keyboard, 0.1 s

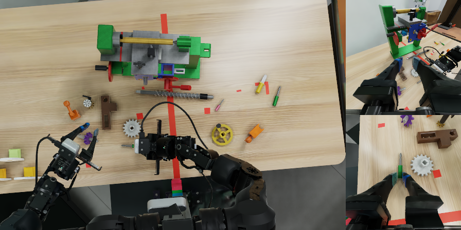R -105 1455 20, -71 71 2, 3 0 100, 10. L -222 1247 67, 51 27 82, 85 0 -52, 24. Camera 1470, 0 100 8, 100 0 0

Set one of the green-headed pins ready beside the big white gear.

R> a1 s1 x10
